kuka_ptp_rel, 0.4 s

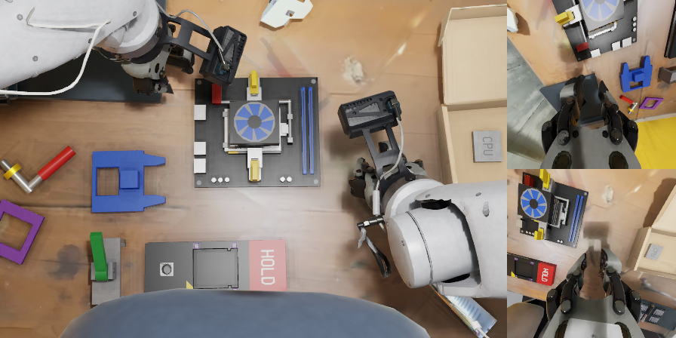R joints 35 -61 -67 -127 53 34 -17, 363 -157 126, 47 17 -86, 34 -94 0, 24. L joints -14 -70 40 -70 25 -48 -23, 465 128 125, -6 -18 -98, -97 22 2, 23. Camera 197 -6 1036, 16 1 -99, 6 -100 0

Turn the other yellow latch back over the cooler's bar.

R: GRIP(24.1)
L: PTP_REL {A1 -1.84, A2 -1.08, A3 5.35, A4 2.96, A5 46.98, A6 -3.75, A7 43.57}
L: GRIP(23.8)
